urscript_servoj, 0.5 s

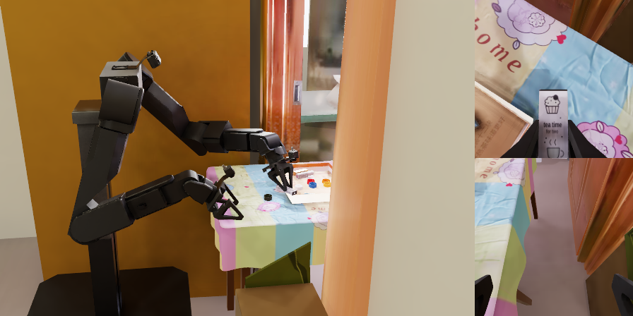R joints 18 11 -8 -128 -14 0 55, 332 -265 102, 83 1 -56, 1 -100 0, 99. L joints 44 -6 -45 68 36 -18 -64, 534 -51 72, 31 -49 -82, -84 -55 1, 23. Camera 150 -1693 791, 12 93 -34, 99 -13 0
servoj([0.3078, 0.1952, -0.1456, -2.2292, -0.2395, -0.0049, 0.9622]) # right
rq_move(1) # right
servoj([0.7653, -0.0976, -0.7880, 1.1930, 0.6357, -0.3221, -1.1089]) # left
rq_move(196) # left

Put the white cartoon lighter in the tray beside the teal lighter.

servoj([0.8201, -0.0875, -0.7228, 1.0833, 0.5840, -0.1660, -1.0904]) # left
rq_move(221) # left
